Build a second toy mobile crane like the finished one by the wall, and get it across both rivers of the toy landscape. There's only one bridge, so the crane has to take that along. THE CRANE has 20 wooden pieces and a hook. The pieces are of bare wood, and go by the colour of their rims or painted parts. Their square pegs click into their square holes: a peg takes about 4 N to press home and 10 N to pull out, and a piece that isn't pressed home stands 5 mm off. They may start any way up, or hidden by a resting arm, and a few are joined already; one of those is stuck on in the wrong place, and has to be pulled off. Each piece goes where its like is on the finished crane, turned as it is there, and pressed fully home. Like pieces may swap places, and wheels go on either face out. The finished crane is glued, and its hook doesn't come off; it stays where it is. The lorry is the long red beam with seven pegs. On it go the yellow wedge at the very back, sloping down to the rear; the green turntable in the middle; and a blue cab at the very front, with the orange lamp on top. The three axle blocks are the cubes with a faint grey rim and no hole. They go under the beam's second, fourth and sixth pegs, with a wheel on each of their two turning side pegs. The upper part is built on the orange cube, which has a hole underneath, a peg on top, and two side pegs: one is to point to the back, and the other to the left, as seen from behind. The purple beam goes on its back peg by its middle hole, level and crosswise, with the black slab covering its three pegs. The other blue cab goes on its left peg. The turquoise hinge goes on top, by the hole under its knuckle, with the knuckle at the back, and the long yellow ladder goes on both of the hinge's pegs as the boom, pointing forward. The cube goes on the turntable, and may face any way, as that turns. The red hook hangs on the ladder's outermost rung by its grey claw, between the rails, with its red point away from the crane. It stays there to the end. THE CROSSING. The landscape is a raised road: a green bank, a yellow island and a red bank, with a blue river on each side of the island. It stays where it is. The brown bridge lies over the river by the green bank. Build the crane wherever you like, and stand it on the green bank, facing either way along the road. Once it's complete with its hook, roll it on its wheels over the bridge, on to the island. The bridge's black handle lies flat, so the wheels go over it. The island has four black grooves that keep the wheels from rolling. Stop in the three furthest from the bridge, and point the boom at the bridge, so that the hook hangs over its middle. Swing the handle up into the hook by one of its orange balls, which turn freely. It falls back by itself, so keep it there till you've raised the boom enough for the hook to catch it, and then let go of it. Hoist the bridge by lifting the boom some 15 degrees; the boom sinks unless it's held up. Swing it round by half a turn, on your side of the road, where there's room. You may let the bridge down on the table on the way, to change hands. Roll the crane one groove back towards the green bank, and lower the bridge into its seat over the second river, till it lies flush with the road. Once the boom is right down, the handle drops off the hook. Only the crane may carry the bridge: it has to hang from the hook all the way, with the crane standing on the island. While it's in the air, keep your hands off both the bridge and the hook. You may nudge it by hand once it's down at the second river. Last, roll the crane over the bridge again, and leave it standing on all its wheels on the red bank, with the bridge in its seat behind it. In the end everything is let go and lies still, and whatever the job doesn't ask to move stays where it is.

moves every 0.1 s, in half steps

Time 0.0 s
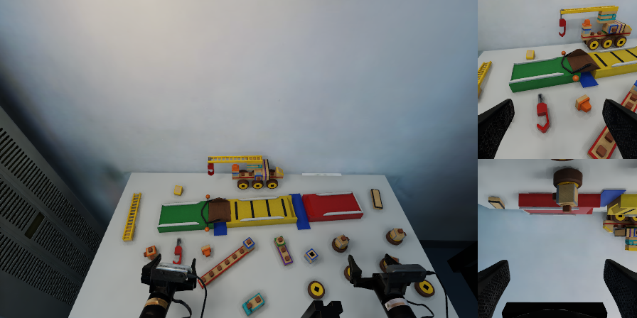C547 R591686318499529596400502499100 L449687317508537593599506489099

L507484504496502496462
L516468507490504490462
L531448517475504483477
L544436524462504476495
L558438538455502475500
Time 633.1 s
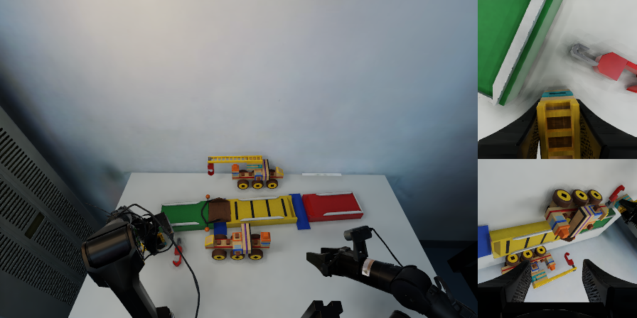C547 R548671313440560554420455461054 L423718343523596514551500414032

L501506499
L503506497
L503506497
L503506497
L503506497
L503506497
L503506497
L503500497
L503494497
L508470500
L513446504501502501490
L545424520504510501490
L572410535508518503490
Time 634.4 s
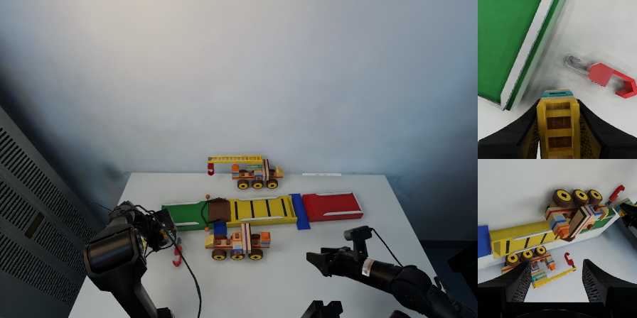C547 R548671313440560554420455461054 L426713344522597513549500413032

L602408539511524503490
L617410535513526501490
L625410522513526501490
L626410515513524501490
L626410501513524499490
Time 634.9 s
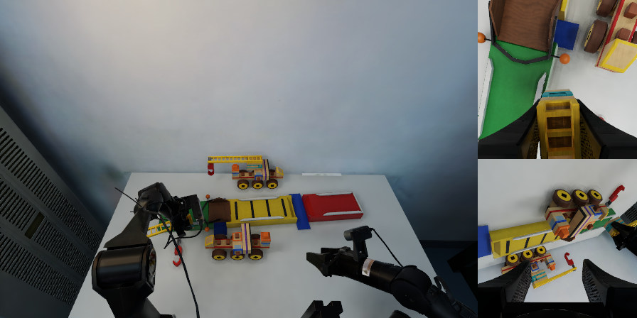C547 R548671313440560554420455461054 L453696351524596516529509405032

L626408490514524497490
L626422476508524497490
L626436464503524497490
L626468453490524499490
L626490445482524501490
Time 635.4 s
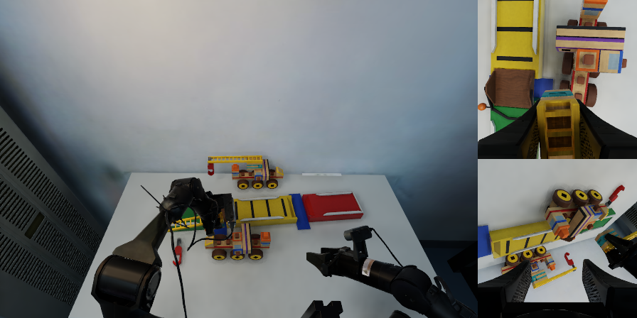C547 R548671313440560554420455461054 L479686346529595513512510401032

L597500450482518504490
L571504460484512504490
L534498480492506503490
L511492494
L500490500
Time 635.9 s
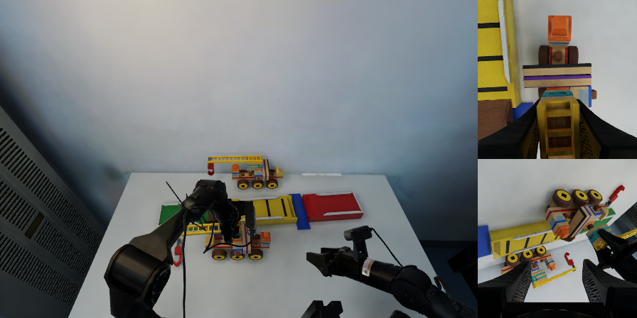C547 R548671313440560554420455461054 L494688338528596501502500400032

L497490503
L497490503
L497488503
L497488503
L497488503
L497490503
L497488503
L499490501
L499492501
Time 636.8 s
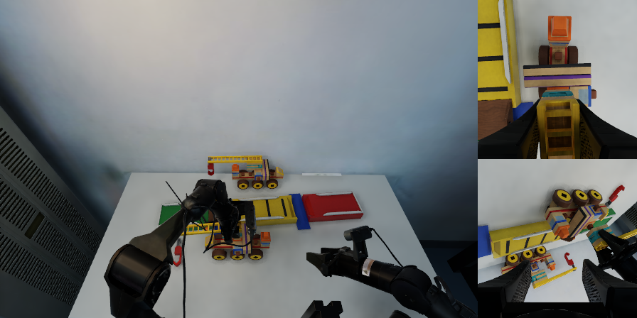C547 R548671313440560554420455461054 L494687338527596501502500400032

L499492501
L499492501
L499492501
L499492501
L499492501
L499494501
L499496501
L499496501
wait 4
L499500499
L499502499
L500504500501502499490
L500508500
L499510499
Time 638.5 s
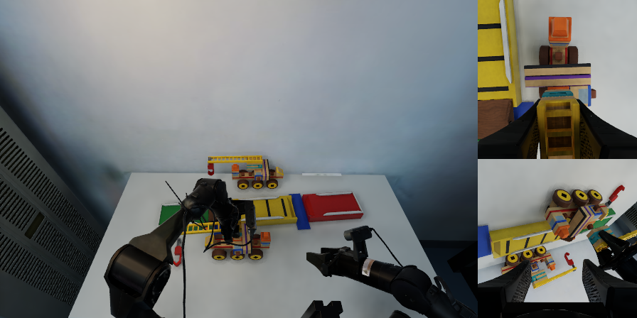C547 R548671313440560554420455461054 L494687338527596501502500400032

L500512497500504500490
L500510497
L500508500
L500508500
L500508500
